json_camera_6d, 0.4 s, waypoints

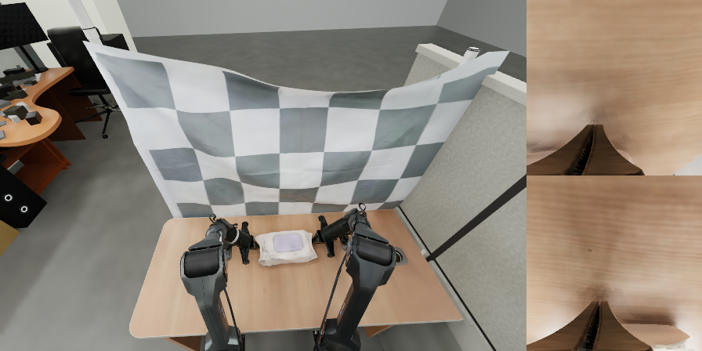R 215 279 895, -52 56 64, 6 77 -63, 0. L -31 297 886, 57 50 65, -7 -76 65, 0. Camera 857, -3 -71 -71
{"right": {"position": [0.215, 0.279, 0.895], "rotation": [0.854, 0.288, 0.433, 0.059, 0.774, -0.631], "gripper": 0.000}, "left": {"position": [-0.031, 0.297, 0.886], "rotation": [-0.821, 0.414, 0.393, -0.073, -0.759, 0.646], "gripper": 0.000}}

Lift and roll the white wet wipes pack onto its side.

{"right": {"position": [0.157, 0.260, 0.852], "rotation": [0.822, 0.147, 0.551, 0.072, 0.932, -0.356], "gripper": 0.000}, "left": {"position": [-0.059, 0.274, 0.848], "rotation": [-0.821, 0.251, 0.512, -0.061, -0.931, 0.359], "gripper": 0.000}}
